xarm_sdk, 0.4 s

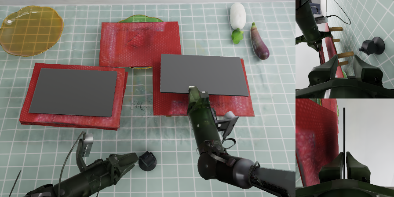R 337 -110 165, 97 13 -20, 20 -3 98, 6. L 154 59 129, 50 -77 -39, -22 32 -92, 30. Camera -8 1 813, 45 2 -89, 1 -100 -2
right.set_servo_cartesian([336.5, -109.7, 165.3, 101.5, -3.1, 97.3])
right.set_gripper_position(48)
left.set_servo_cartesian([154.1, 58.9, 129.3, -112.7, -0.7, -146.5])
left.set_gripper_position(259)

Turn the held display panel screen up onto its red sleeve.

right.set_servo_cartesian([335.5, -114.3, 166.5, 100.6, -2.0, 96.3])
right.set_gripper_position(0)
left.set_servo_cartesian([153.6, 58.6, 129.2, -112.7, -0.5, -146.8])
left.set_gripper_position(265)
